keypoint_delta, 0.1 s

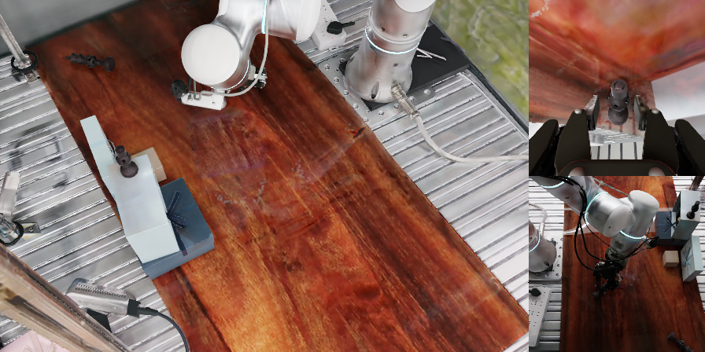R -25 985 779, 11 83 54, -98 1 19, 42. Camera 1007, 2 89 46, 100 -2 0

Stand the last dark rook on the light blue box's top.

R500504501471501505525500495
